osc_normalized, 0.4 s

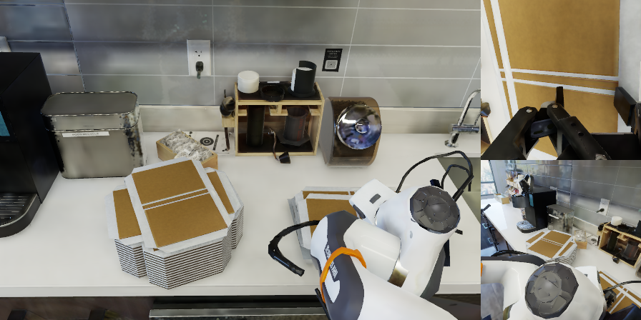R 497 -491 103, 58 -5 -82, -81 8 -58, 55. Camera -106 -212 777, 79 1 -62, 3 -100 2

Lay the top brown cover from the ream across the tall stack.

[-0.050, 0.009, -0.181, -0.003, -0.039, 0.048, -0.25]
